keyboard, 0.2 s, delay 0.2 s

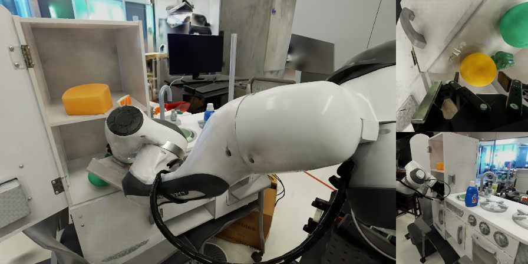R -223 382 629, -24 69 68, -88 -45 15, 77. Camera 606, 0 40 92, 100 0 0

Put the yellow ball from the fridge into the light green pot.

> d1
